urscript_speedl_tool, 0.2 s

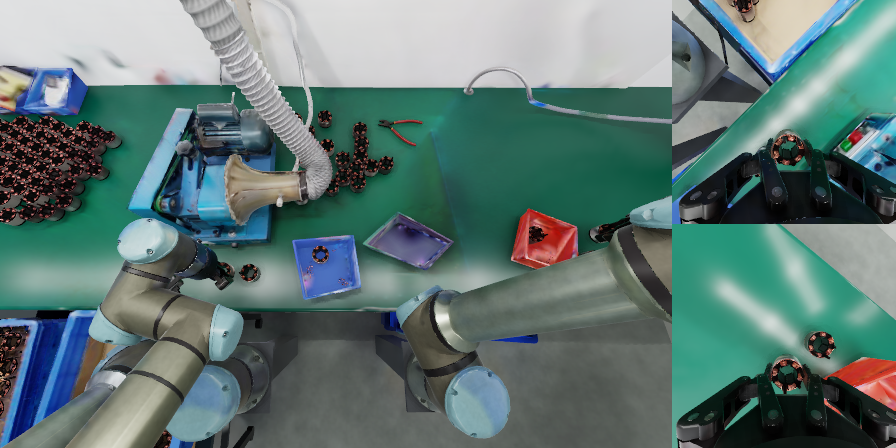R 772 727 220, -1 100 0, -81 -1 -59, 49. L -306 726 111, 0 100 0, -71 0 70, 49. Camera 788, 0 95 32, 100 0 0

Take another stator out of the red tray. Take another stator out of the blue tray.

speedl(in_tool([0.001, -0.004, 0.029, 0.00, 0.00, 0.00]), a=5) # right
rq_move(153) # right
speedl(in_tool([-0.001, 0.001, 0.027, 0.00, 0.00, 0.00]), a=5) # left
rq_move(153) # left
